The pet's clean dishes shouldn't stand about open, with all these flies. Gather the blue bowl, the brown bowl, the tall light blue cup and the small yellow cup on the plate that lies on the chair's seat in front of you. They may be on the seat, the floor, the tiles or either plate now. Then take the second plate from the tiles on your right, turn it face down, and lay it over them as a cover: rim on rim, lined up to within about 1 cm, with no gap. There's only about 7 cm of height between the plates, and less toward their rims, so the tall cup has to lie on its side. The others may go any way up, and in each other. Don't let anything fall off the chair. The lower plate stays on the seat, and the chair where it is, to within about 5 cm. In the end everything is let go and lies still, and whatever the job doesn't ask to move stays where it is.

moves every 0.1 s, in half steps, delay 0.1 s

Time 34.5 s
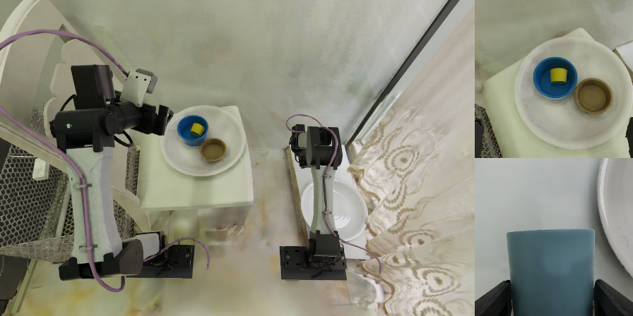C560 R591770405552584515512510401051 L448632363526565571594500466090

R417342501482420480490
R415344501482420482490
R410346498482418484490
R406348496481418486490
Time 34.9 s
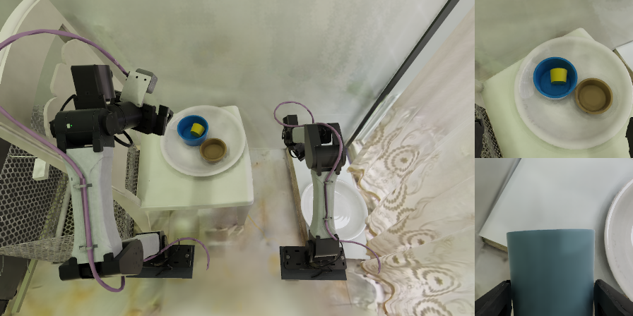C560 R578748406550582528550500413051 L448632363526565571594500466090

R401356489481418490490
R397364485481418492490
R393372481481418494490
R390376478481416494490
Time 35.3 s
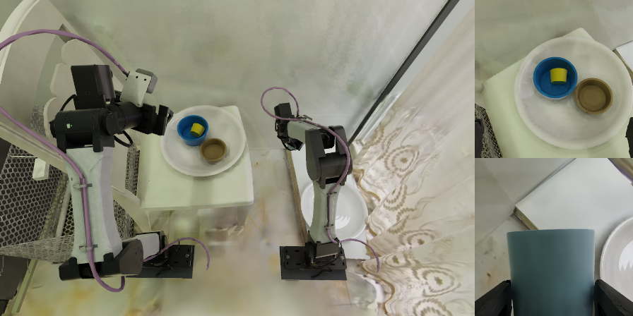C560 R564727406540583539580490440051 L448632363526565571594500466090

R383378482484416496490
R377374487488416501490
R368374490493416505490
R362376489495416508490
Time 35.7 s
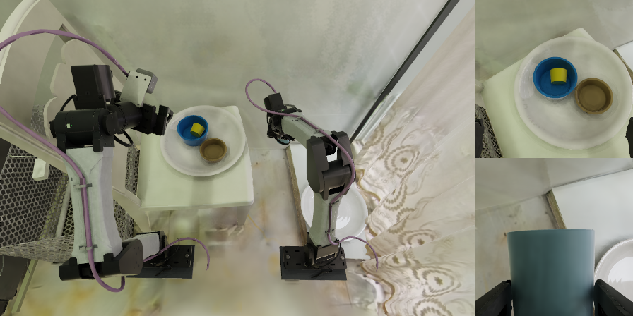C560 R547712404525586544596484478051 L448632363526565571594500466090

R353390482495416512490
R345402478496418516490
R343422465492418517490
R340442457488416517490
